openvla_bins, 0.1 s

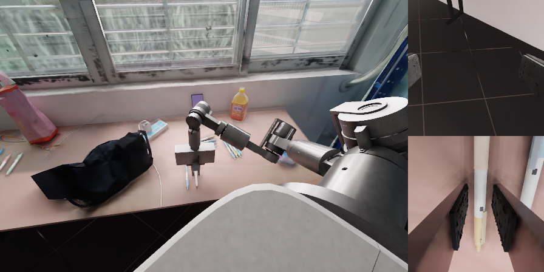R -39 172 922, -1 72 69, -99 7 -8, 21. L -684 558 615, -51 11 85, 73 -47 50, 94. Base. Head -42 44. Camera 780, 0 -72 -69

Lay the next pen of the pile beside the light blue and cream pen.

128 127 126 128 128 127 58 128 128 128 128 128 128 254 128 128 128 128 128
